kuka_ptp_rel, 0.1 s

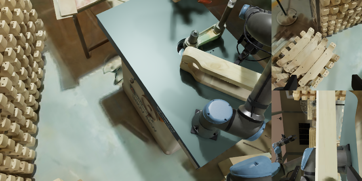R joints -186 -129 -88 -142 113 -91, -61 -625 152, 51 86 -2, 1 -3 -100, 76. L joints -46 -53 -109 -84 72 41, 373 357 435, 51 3 -86, 0 -100 -3, 87. Camera 241 174 1240, 13 -40 -91, -95 -31 0

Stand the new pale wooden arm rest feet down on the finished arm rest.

R: PTP_REL {A1 -0.01, A2 2.39, A3 0.33, A4 0.76, A5 -0.03, A6 0.31}
R: GRIP(77.1)
